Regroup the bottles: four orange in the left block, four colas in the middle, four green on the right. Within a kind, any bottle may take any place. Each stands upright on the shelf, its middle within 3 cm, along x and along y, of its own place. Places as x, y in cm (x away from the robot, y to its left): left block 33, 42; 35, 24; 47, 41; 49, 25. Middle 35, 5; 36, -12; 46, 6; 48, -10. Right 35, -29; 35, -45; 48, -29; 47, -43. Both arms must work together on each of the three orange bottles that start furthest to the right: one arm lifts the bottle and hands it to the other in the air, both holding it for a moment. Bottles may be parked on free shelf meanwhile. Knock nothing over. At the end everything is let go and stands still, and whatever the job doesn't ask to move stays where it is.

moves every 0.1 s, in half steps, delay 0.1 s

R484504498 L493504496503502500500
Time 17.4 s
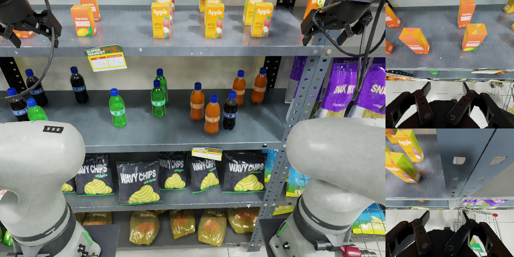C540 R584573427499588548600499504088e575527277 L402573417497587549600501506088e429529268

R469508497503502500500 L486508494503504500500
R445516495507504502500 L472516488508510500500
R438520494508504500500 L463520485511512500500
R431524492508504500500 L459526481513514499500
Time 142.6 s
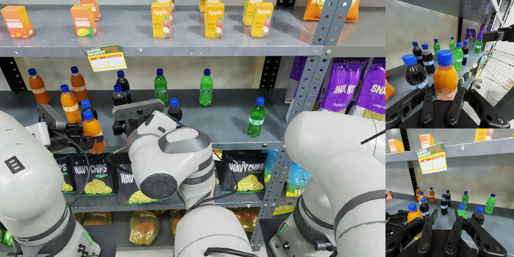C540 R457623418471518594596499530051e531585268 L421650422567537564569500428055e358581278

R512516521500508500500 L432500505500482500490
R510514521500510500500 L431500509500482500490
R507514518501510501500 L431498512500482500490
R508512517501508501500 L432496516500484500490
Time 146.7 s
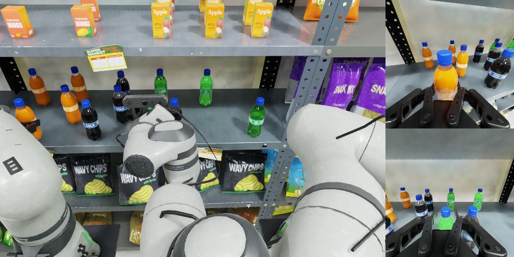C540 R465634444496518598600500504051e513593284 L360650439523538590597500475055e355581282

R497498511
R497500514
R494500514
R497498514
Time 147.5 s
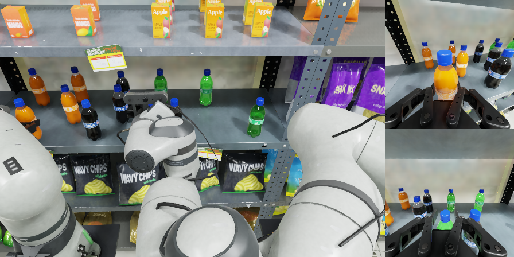C540 R465634448496518598600500504051e510593286 L360650439523538590597500475055e355581282

R499498499501498499460 L497500506500496500490
R499498499501498499460 L491500511
R500498500500500500460 L487502521500494500490
R500500500500500500463 L483502525499494499490
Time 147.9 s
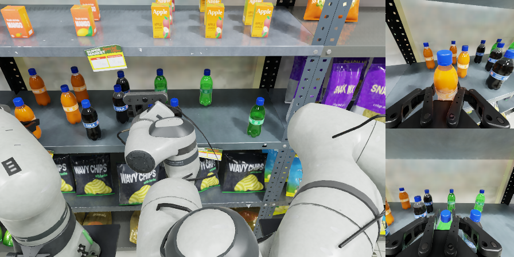C540 R465633448496517598600500505033e511594286 L359650440521538590597500477055e353580284

R500500500500500500472 L477502531500492500490
R500500500500500500474 L476500535500492500490
R500500500500500500474 L473502535500490500490
R500500500500500500474 L474502534500490500490
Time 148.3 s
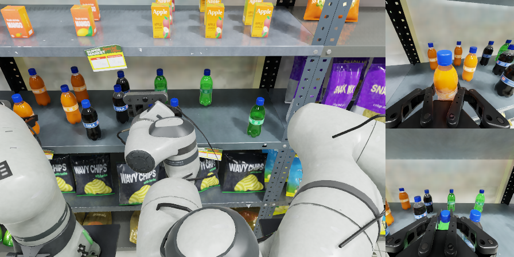C540 R465633448496518598600500504027e511593286 L354650446516537591598500483055e349578292

R500488497 L477502531500490500490
R500474497 L477502531500492500490
R502470493 L481502524
R502476490 L486500517500496500490
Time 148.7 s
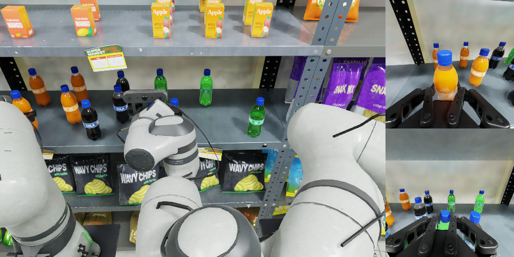C540 R465632448496518598600500505027e511593286 L351650451511537592599500488055e345577300

R506480469500496500490 L486500517500494500490
R511474451 L484502521500492500490
R526472435501496499490 L484504527500494500490
R535476435 L483502525500494500490
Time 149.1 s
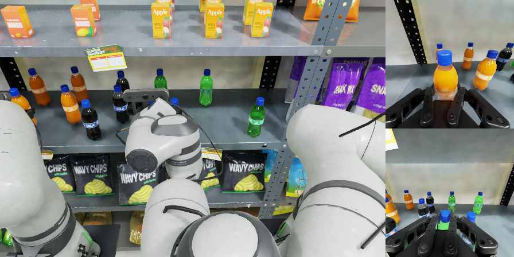C540 R465628443494518598600500507027e514589282 L348650454508537592600500492055e344575304

R547480448 L481502518
R556484460 L484500518500494500490
R565488475 L486502520
R568490484 L487502521500494500490
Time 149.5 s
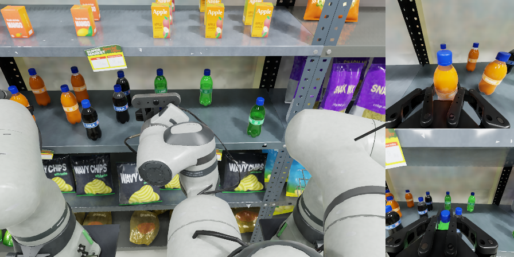C540 R476624431493517598600499507027e526585271 L344650459504538593600499495055e342575310

R571492498500502503490 L487502518
R569494508500504503490 L487502515500494500490e496508513
R565498521500506500490 L489502514
R562498529500506500490 L490502515501496501490
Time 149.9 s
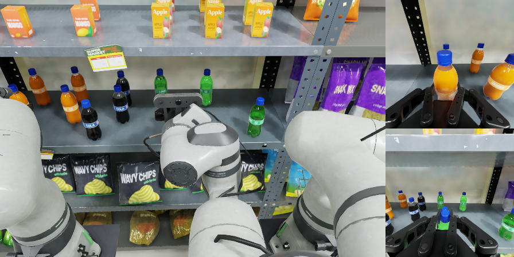C540 R490623431496517598600499504027e530584268 L342650462502538592600499499055e341575314

R559500537500508500490 L493506513
R556500543500508500490 L490510513501496501490
R552502547501508501490 L494512508
R547500549501506501490 L497514506
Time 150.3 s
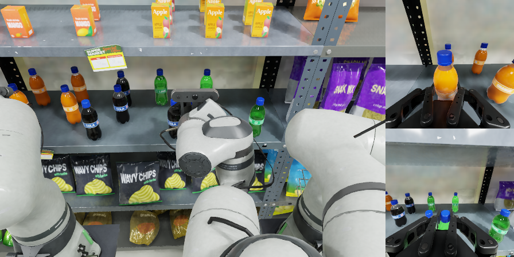C540 R503623438502518598600499498027e523585273 L340651464500538593600500500055e341577316

R547500551501508501490 L497514503
R546500553500508500490 L497512503
R542500554500508500490 L499510504
R539500557501508501490 L500510503
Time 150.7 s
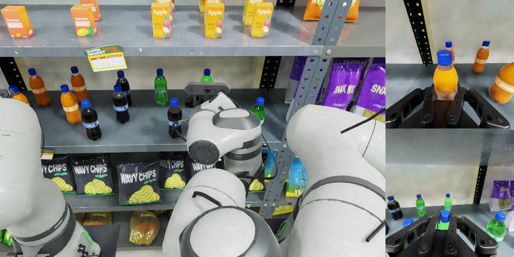C540 R512624447508518598600499492027e514587281 L340653464499538593600499501055e341579317

R540498558501508501490 L497512503
R537500558501508499490 L499512501
R539498560501508499490 L500508503
R537496561500508500490 L500504503
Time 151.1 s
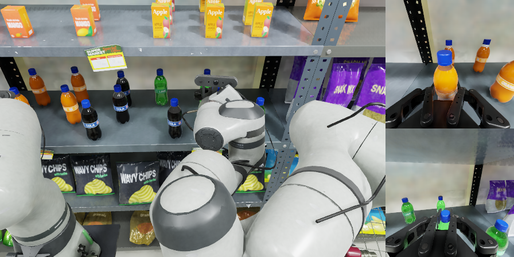C540 R522625460515518597599499485027e503590296 L340655464499537593600499501055e340580317

R536496560500506500490e461494583 L499504501
R537496561500508500490 L499504501
R537498561501508501490 L499504501
R535498561501508501490
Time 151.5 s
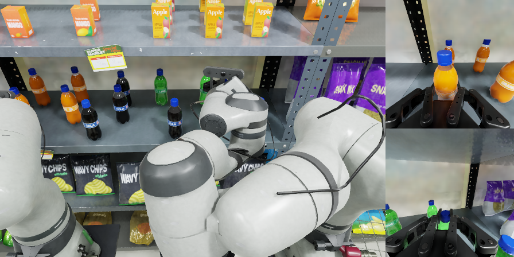C540 R531625472521518596598500479027e496590312 L340655464499537593600500501055e340581317

R536494560501508499490
R537496561501508499490 Le502510493
R533498560501508499490 Le502510493
R533498557501508499490e492490572 L501504499
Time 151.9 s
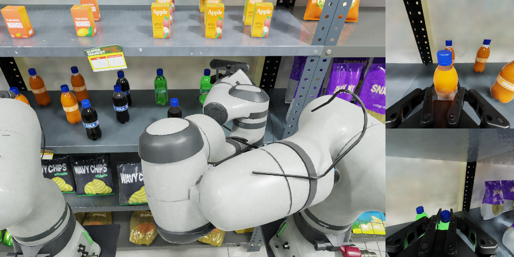C540 R539625483527518595596500473027e493591327 L340655465499537593600500501055e340581317

R529500550500506500490e495488564 L503504497
R525502546501506501490 L503504497
R522504540500506500490 L503504497
R521504536e502504540 L503504497
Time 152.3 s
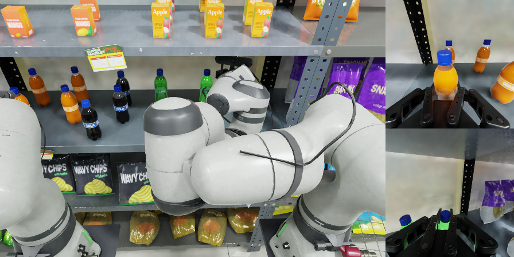C540 R545627493532518593595500468027e492590339 L340655465499537593600500501055e341582316

R515504533500504500490 L503504497
R517502531501504501490 L501504499
R515506527 L501504499
R512506524501504499490 L501504499
